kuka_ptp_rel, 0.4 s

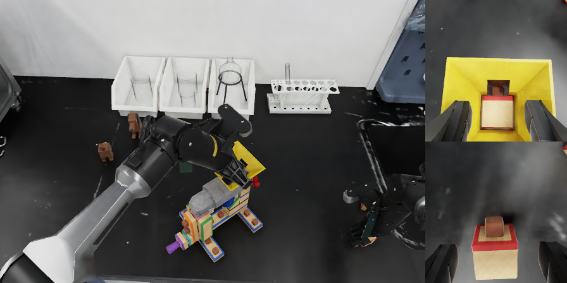R joints -8 110 -68 -1 56 -33, 335 -348 29, -1 -2 -100, 44 -90 1, 60. L joints -33 108 -107 -13 60 20, 386 -1 241, 39 -45 -80, -77 -64 -1, 40. Camera -1 24 766, 65 3 -76, 5 -100 0

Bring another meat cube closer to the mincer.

R: PTP_REL {A1 0.08, A2 -0.28, A3 0.47, A4 -0.26, A5 -0.62, A6 0.44}
R: GRIP(17.2)
L: GRIP(40.4)
